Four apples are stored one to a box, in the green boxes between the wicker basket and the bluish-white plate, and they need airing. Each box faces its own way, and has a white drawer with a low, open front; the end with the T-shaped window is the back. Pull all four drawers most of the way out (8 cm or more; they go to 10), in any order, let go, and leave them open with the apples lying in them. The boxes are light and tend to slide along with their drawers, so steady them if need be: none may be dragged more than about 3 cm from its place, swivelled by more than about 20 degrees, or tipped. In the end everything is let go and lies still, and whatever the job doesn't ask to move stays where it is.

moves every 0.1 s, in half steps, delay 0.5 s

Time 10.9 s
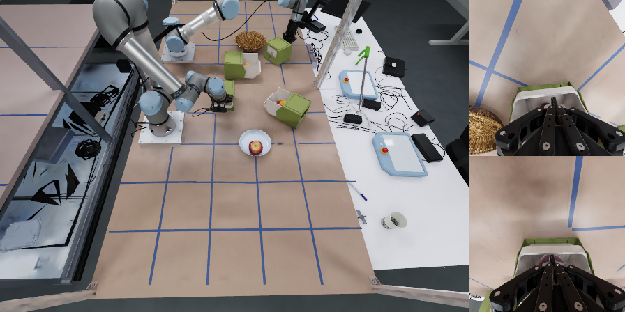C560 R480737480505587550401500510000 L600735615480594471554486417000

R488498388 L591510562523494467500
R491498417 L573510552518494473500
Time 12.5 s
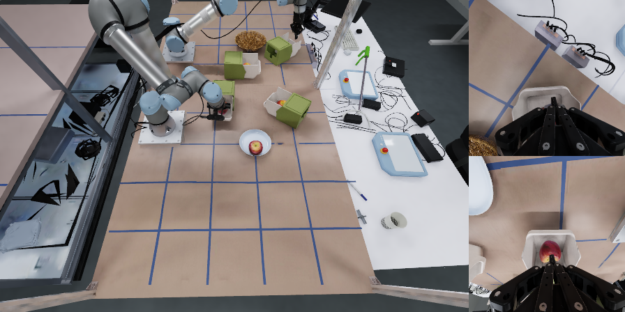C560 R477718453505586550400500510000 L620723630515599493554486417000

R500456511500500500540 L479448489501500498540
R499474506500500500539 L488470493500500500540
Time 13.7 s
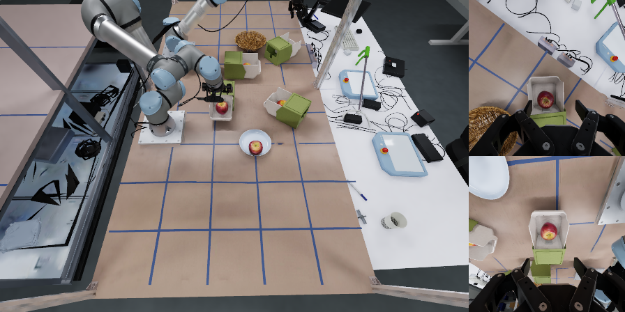C560 R477694456505587550401500510088 L613694627520598497554486417088

hold
hold
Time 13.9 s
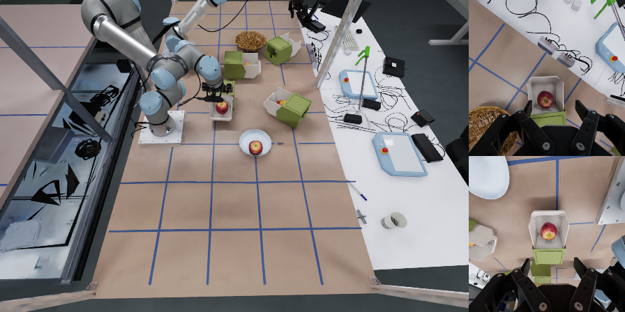C560 R477694457505587550401500510088 L613694627520598497554486417088

hold
hold
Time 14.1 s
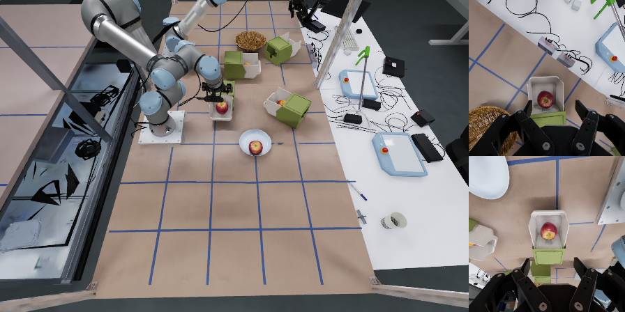C560 R477694457505587550401500510088 L613694627520598497554486417088

hold
hold
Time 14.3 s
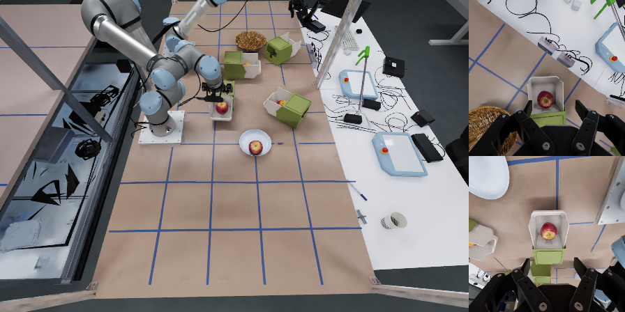C560 R477694457505587550401500510088 L613694627520598497554486417088

hold
hold
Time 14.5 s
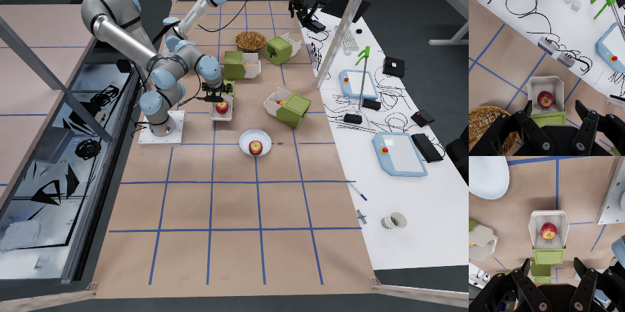C560 R477694457505587550401500510088 L613694627520598497554486417088

hold
hold
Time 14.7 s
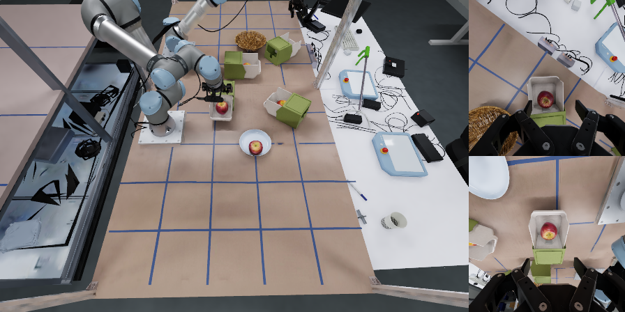C560 R477694457505587550401500510088 L613694627520598497554486417088

hold
hold
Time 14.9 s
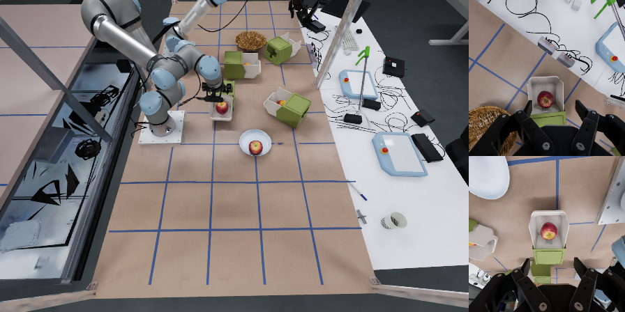C560 R477694457505587550401500510088 L613694627520598497554486417088

done
